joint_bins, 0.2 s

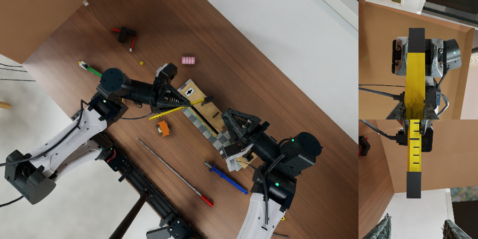R joints 14 103 92 -19 -75 -109, 377 19 346, -3 99 -13, 19 13 97, 37. L joints 4 64 40 28 64 -107, 318 124 339, 52 -86 2, 20 15 97, 14. Camera 236 56 911, 7 8 -99, 72 -69 -1

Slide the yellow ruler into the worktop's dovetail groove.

128 128 128 127 128 127 100 128 128 128 128 128 128 0
